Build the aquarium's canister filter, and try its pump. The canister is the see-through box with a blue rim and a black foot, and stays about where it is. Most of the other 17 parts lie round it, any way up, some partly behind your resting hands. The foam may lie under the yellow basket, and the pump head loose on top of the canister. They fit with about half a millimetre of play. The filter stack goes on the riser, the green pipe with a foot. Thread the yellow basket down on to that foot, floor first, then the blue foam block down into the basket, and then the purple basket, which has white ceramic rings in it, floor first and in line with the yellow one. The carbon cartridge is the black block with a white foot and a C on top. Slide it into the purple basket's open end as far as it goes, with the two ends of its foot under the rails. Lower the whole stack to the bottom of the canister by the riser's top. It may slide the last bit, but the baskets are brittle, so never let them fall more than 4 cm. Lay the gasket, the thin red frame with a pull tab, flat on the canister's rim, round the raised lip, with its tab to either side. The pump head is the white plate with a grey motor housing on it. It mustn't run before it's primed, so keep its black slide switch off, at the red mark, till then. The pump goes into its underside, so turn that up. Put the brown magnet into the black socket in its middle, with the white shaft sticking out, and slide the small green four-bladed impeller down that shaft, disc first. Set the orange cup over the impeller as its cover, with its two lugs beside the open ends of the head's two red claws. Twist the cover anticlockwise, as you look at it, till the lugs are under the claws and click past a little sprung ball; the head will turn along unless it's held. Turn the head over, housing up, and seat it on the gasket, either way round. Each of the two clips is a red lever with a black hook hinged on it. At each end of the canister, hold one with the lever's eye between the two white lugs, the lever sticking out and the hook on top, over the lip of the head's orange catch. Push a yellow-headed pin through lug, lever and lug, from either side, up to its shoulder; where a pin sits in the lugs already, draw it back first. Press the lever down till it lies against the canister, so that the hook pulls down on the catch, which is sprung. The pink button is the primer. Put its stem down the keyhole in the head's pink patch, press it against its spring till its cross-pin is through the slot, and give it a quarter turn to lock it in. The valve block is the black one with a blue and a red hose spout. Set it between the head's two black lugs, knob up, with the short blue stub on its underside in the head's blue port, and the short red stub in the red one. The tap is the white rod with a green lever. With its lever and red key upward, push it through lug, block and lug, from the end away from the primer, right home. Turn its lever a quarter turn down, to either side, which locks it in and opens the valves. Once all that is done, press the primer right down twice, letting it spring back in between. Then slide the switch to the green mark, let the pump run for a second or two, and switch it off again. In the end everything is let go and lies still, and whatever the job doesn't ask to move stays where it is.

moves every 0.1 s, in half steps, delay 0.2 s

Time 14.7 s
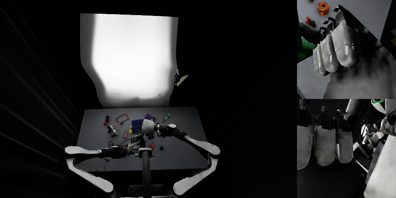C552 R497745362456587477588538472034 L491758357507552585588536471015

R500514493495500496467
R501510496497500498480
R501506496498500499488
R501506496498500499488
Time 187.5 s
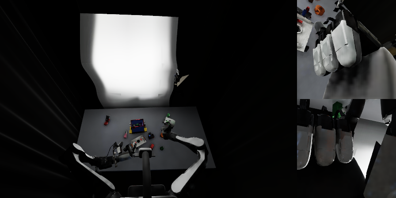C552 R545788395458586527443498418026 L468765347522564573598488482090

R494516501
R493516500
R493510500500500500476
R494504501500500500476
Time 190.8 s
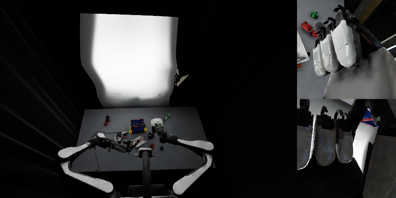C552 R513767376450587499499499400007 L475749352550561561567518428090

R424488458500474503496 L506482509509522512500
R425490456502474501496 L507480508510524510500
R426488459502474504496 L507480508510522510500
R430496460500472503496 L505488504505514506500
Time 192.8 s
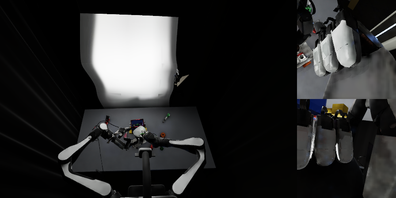C552 R486774359457586474552500414007 L477743353556562555548530418090

hold
R502502504494500501497
R501502508492500501497
R500500513
R498496509
R496494505
R496494502
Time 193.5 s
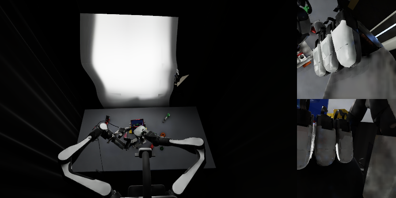C552 R487775359457585471551496414007 L477743353556562555548530418090

R496494502
R496494502
R496494502
R496496502
R497496500
hold
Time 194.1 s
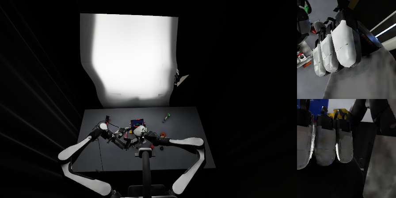C552 R486775359457585471552497414007 L477743353556562555548530418090

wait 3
R501508498
R502514497499502502497
R505520496
R508526496
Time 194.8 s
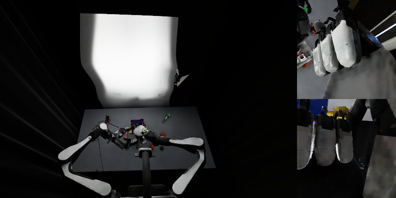C552 R486774360456585471552498414007 L477743353556562555548530418090

R508524496
R506524495
R506526495
R506528495
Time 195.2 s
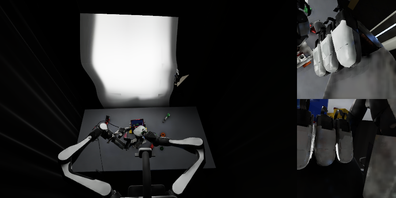C552 R485776360455584471551498414007 L477743353556562555548530418090

R508528493
R510526490
R513526490496500495497
R514526491496500495497
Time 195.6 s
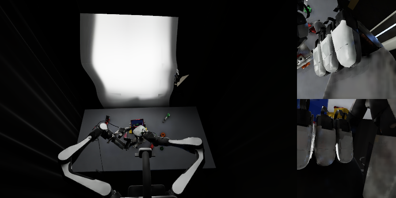C552 R484776361453584472551500414007 L477743353556562555548530418090

R516526489495500494497
R514526488495500494497
R513524490496500495497
R514524491
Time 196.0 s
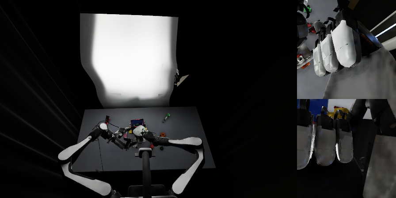C552 R484776361453584472551500414007 L477743353556562555548530418090

R514524491496500495497
R514524491496500495497
R514524491496500495497
R514524491496500495497
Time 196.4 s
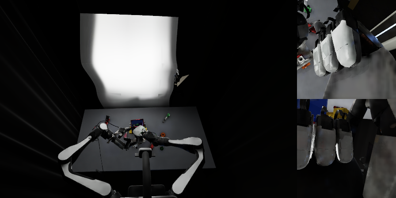C552 R484776361453584472551500414007 L477743353556562555548530418090

R514524491496500495497
R514524491496500495497
R508506496500500497497
R499488502502500501497
R500482500
R499476502
R499480502
R495482504
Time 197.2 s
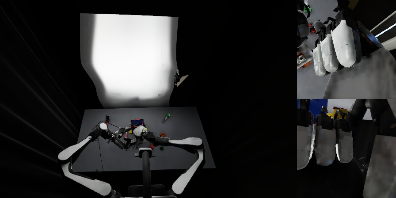C552 R485776360454584471552499414007 L477743353556562555548530418090

R496488505
R495488504
R495488504
R495488504
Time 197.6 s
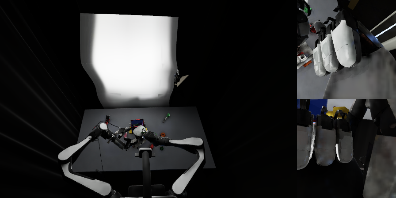C552 R485775360454584471551499414007 L477743353556562555548530418090

R498492503
R499496502
hold
hold
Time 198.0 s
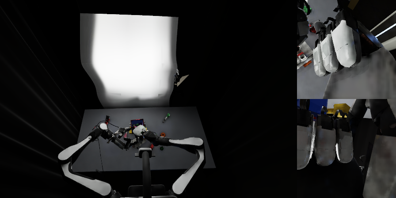C552 R485774360454584472551500414007 L477743353556562555548530418090

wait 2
R504504498500498497497
R508508493
R506506495498498499497
R511510496501496496497
R512514497502494494497
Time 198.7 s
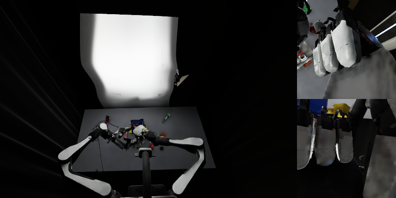C552 R485774360454584472552499415007 L477743353556562555548530418090

R510512497
R508512496
R508512496
R508512496
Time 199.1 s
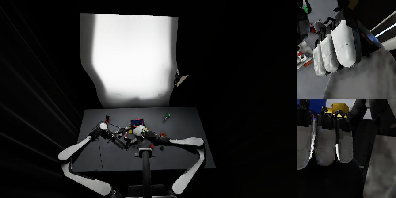C552 R485774360456585472554500416007 L477743353556562555548530418090

R506512495
R506510495
R505508496
R503504500
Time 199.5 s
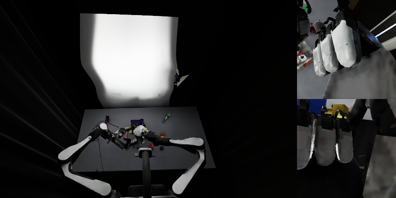C552 R486775360457585471555500416007 L477743353556562555548530418090

hold
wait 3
R501502498498500503497
R501502498496502505497
R501506498
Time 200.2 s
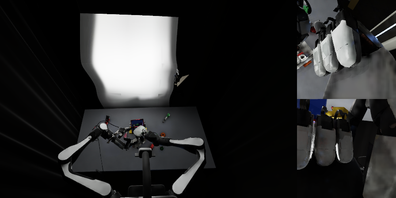C552 R486775359456585470555499416007 L477743353556562555548530418090

R497504500
R497504500
R499500502
hold
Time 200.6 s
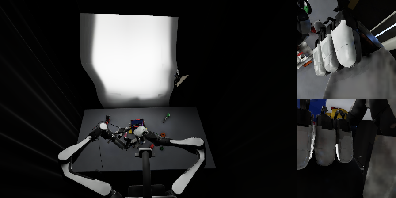C552 R486776359455584470554499416007 L477743353556562555548530418090

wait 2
R498502499499498502497
R498504499
R502506501
R502506501
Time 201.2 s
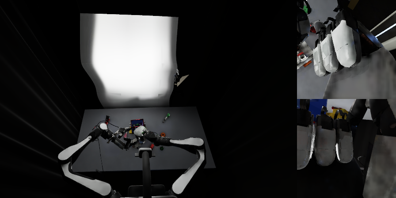C552 R486776360455584470554499416007 L477743353556562555548530418090

R500506500
R498506499
R500504497
hold
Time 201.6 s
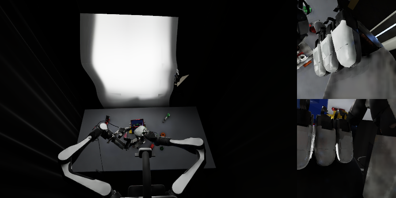C552 R487777360455584470554499416007 L477743353556562555548530418090

hold
hold
R503502500500498503497
R503504500
R503506500
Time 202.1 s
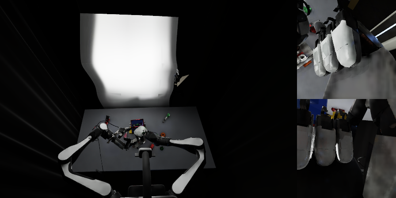C552 R486777360454584470555499416007 L477743353556562555548530418090

R498506499
R497506500
R500508500
R498506499
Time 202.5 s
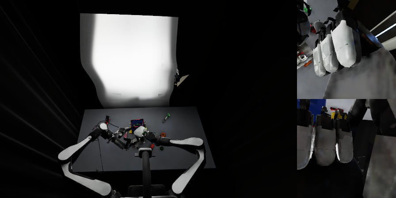C552 R486778359455584469555500417007 L477743353556562555548530418090

hold
hold
hold
hold
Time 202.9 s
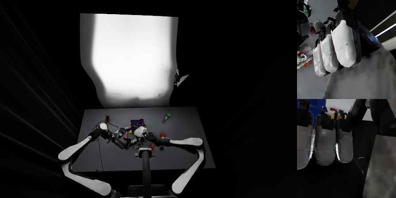C552 R487779359455584469555499417007 L477743353556562555548530418090

R500504500
R502508501
R503510500
R501510498
R500506500
